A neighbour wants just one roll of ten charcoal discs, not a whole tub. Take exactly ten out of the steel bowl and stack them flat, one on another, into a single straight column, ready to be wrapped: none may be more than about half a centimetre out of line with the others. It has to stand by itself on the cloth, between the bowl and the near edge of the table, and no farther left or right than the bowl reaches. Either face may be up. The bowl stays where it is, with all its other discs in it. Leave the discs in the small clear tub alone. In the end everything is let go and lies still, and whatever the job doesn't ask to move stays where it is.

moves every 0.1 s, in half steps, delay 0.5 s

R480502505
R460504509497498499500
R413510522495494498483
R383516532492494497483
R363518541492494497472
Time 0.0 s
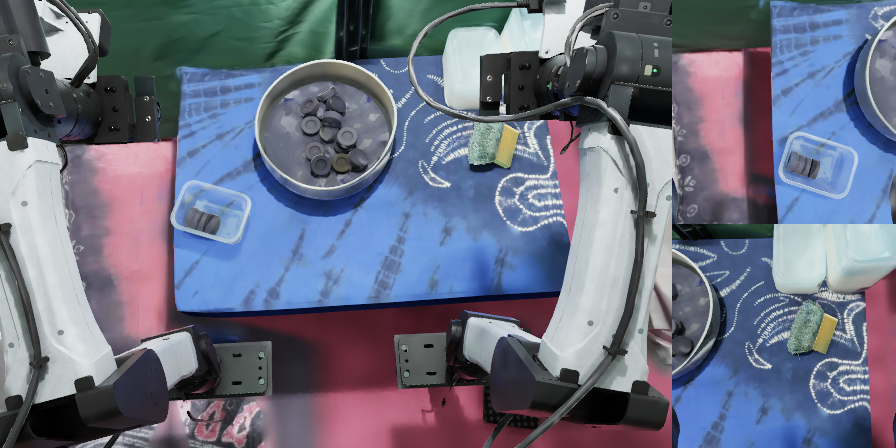C572 R553641337497587550600501506098 L434644331499589545600500503098

R361512546494496496480
R360514549497496497475
R359518547497496497483
R370528542497498499492
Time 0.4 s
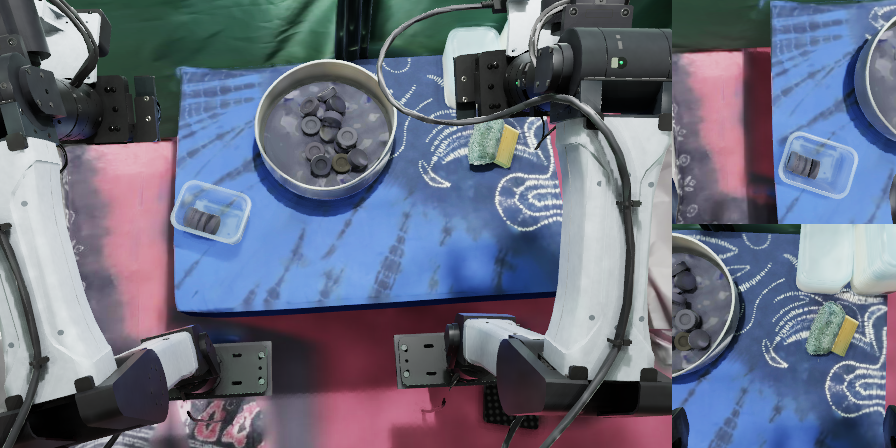C572 R538644339492589544599501516082 L434644331499589545600500503098

R380532540500498500500
R417526531
R447516524506504504500
R476498515508506503500
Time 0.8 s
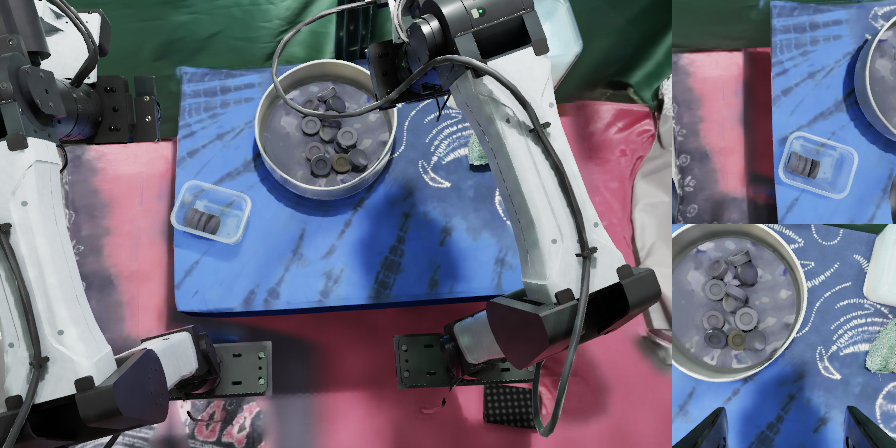C572 R512650345491593536596499527046 L434644331499589545600500503098

R489492509505506502500
R493494508504504500500
R493494510
R493492508504502500500
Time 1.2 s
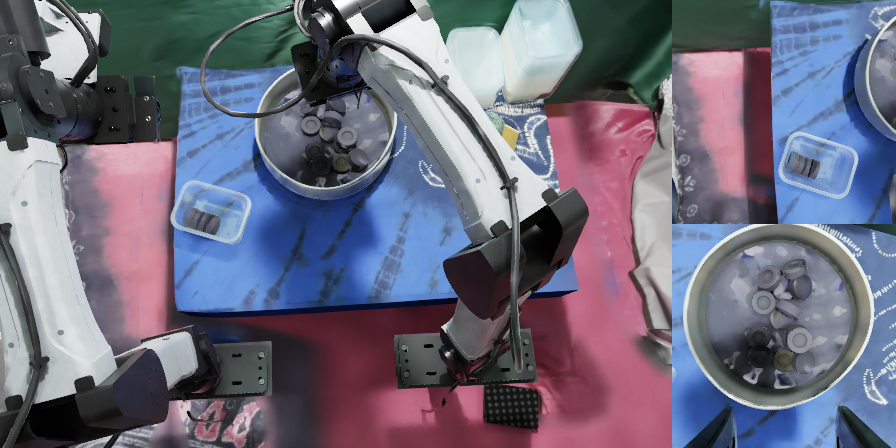C572 R496658349490594532595499531046 L434644331499589545600500503098

R493490508505502502500
R494490507505502502500
R496490506
R498492505
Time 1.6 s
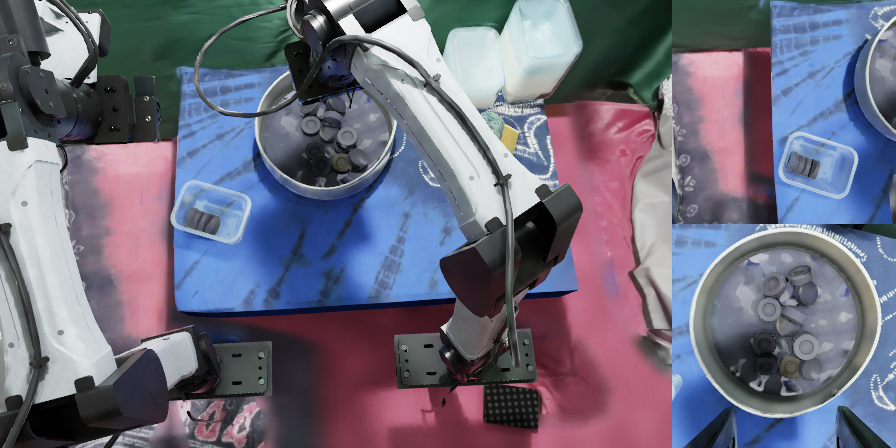C572 R496658349490594533596500529046 L434644331499589545600500503098

R499494503
hold
hold
hold
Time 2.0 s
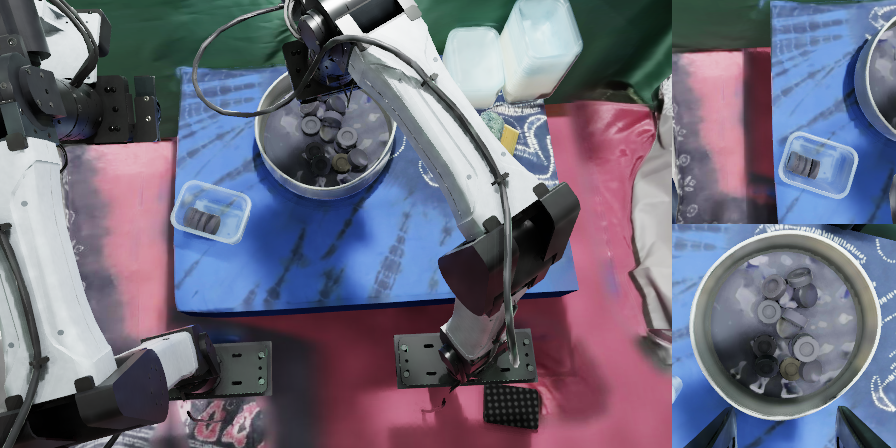C572 R495658350491594534596499529046 L434644331499589545600499503098

R506520504496500500500
R514540507491500500500
R528594505469502499500
R544644500446502496500
R543666498435502497500
R532670488434498499500
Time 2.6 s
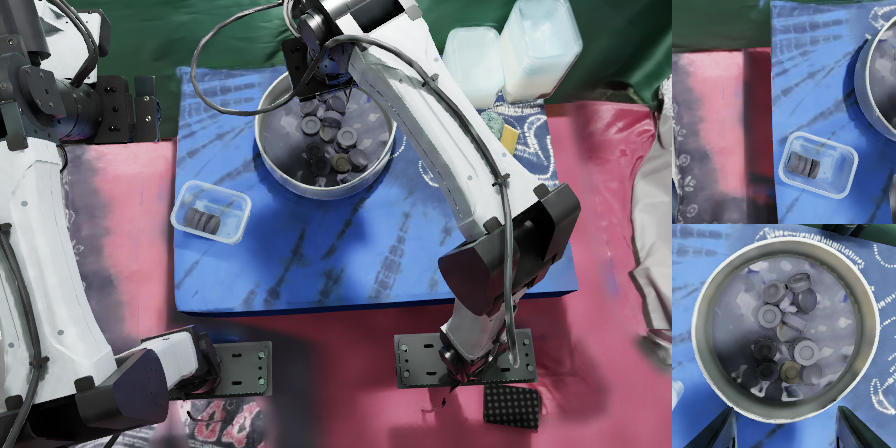C572 R495657351490593535596500528046 L434644331499589545600500503098

R519626478451496503500
R512584477468496506500
R506542484483496506500
R507524486489496505500
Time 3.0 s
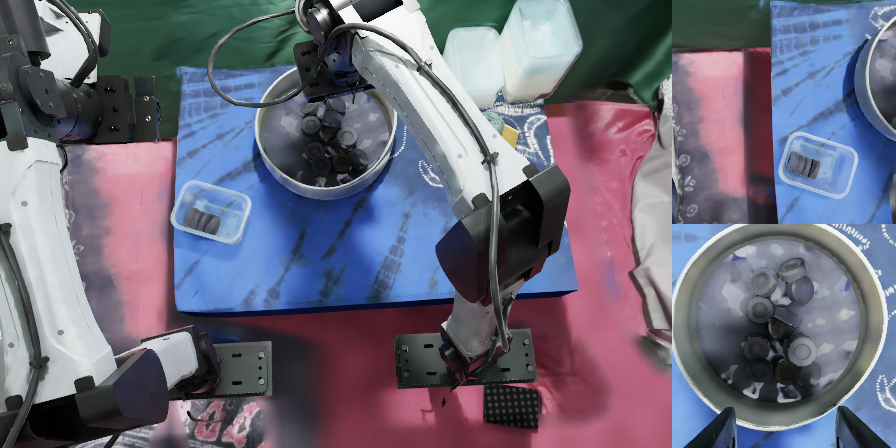C572 R500673354493598519597502524046 L434644331499589545600499503098

R509522487490498502500
R511520486490498502500
R511520486490498502500
R511518486489498501500
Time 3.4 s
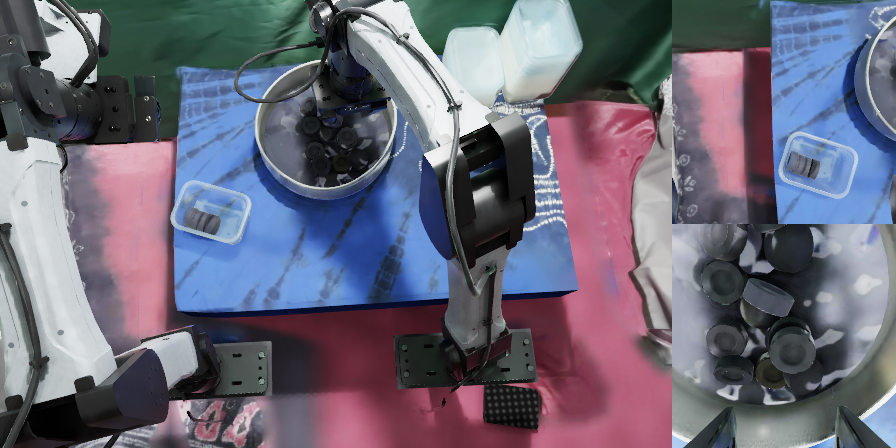C572 R501688353494600501597506523046 L434644331499589545600499503098

R508512490492498502500
R506508493
R504508494
R503504497
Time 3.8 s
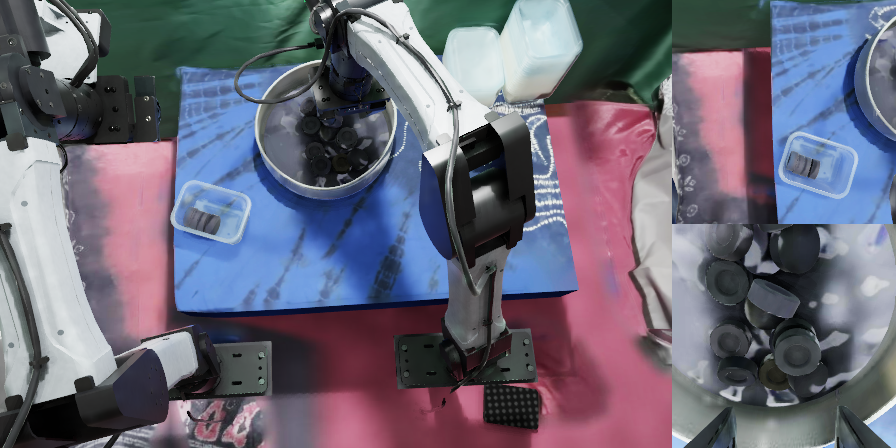C572 R501689352493600500597507523046 L434644331499589545600499503098

hold
hold
hold
hold
